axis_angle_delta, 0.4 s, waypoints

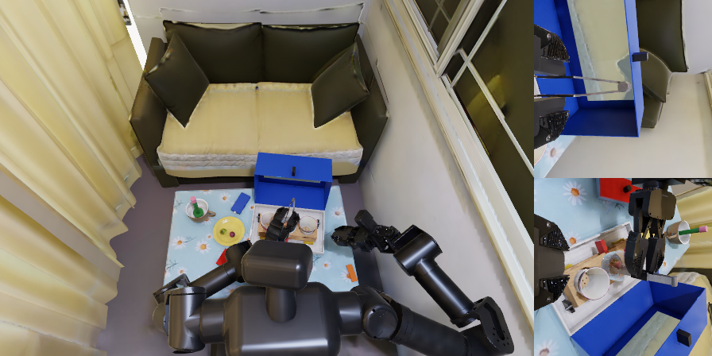R 331 -246 248, 41 59 -70, 82 -57 -1, 0. L 462 -86 193, 84 -47 -25, -49 -87 -1, 24. Camera -143 45 1392, 54 -3 -84, -5 -100 1

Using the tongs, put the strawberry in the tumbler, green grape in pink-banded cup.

right position: 0.0 0.0 0.0; rotation: -0.44 0.79 -0.43 0.1
left position: -0.3 -0.1 -2.1; rotation: 0.10 0.81 -0.57 0.8; gripper: 3.8
